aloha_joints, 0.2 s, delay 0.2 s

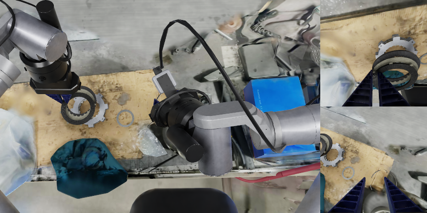R joints -97 -59 66 -132 -63 74 -18, 392 -6 144, 57 35 -74, 51 -86 0, 41. L joints 76 155 89 -73 113 94 60, 402 269 94, -16 4 -99, -2 -100 -4, 12. Camera 145 6 944, 27 -1 -96, -2 -100 0
[1.327, 2.698, 1.548, -1.280, 1.972, 1.639, 1.042, 0.12, -1.691, -1.025, 1.161, -2.297, -1.108, 1.285, -0.308, 0.40]

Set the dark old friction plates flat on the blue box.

[1.228, 2.811, 1.495, -1.339, 2.148, 1.545, 0.485, 0.00, -1.691, -1.025, 1.161, -2.297, -1.108, 1.285, -0.308, 0.41]
